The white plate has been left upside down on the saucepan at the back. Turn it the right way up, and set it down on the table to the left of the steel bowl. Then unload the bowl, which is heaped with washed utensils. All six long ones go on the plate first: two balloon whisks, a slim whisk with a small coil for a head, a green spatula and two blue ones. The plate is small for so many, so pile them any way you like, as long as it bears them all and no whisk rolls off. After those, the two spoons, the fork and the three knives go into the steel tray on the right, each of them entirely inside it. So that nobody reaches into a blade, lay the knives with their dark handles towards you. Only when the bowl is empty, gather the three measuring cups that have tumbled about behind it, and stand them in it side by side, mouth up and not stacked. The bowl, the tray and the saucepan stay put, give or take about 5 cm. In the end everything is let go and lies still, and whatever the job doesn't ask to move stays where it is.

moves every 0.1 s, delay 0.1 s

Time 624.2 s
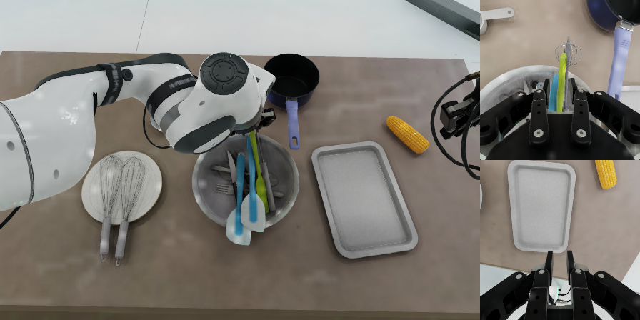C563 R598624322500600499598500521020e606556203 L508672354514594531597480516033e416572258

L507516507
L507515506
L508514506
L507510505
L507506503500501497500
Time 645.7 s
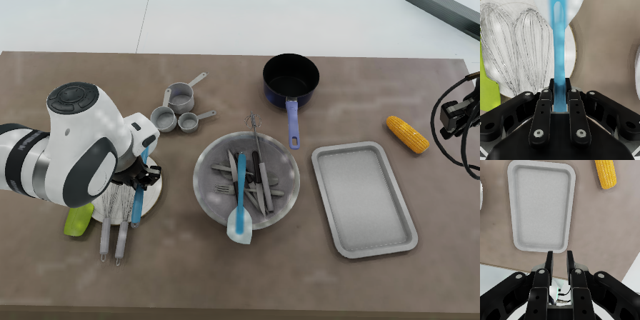C563 R598624322500600499598500521020e606556203 L441678318500600501600500499018e409559215

L501495498
L499496498
L499498497
L498500497
L498501496
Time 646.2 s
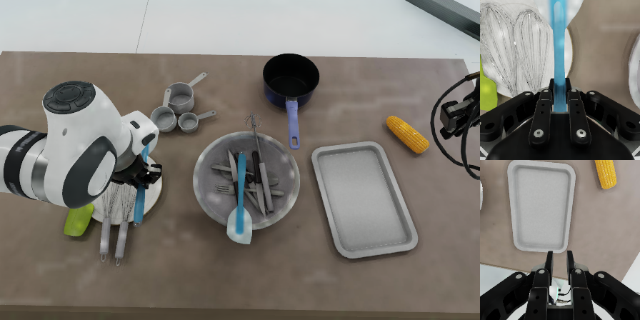C563 R598624322500600499598500521020e606556203 L442677318501600502600499500018e410559214

L498501497
hold
hold
hold
hold
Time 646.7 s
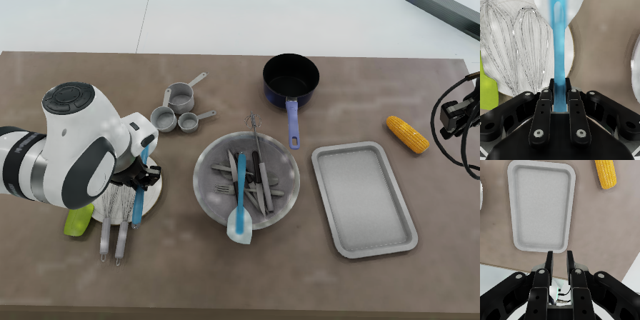C563 R598624322500600499598500521020e606556203 L442677317500600501600500499018e410559214

L500517501
L500535501
L501543502
L503546504
L504540506
L505532508
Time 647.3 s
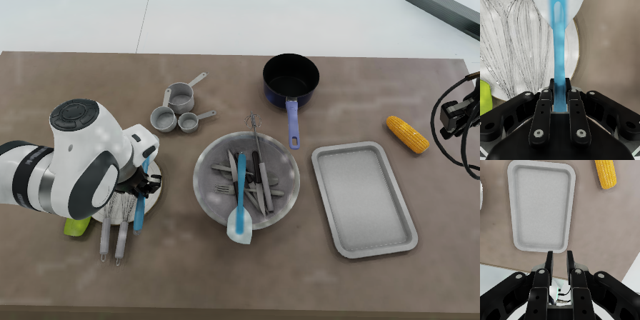C563 R598624322500600499598500521020e606556203 L440687315501600500600499499018e410559218

L505526509
L505523509
L505518508
L505514508
L504512507500499502514
